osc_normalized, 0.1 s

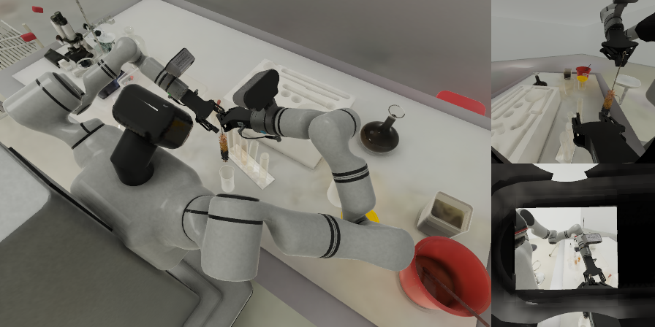R 254 8 399, 6 86 -50, 100 -7 0, 3. L 317 78 271, 15 -84 -53, -99 -17 0, 55. Camera -94 -313 902, 44 31 -84, 57 -82 0

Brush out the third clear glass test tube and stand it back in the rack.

[-0.001, 0.001, -0.036, 0.000, 0.000, 0.000, 1.00, 0.001, 0.005, 0.000, 0.000, 0.000, 0.000, -0.71]
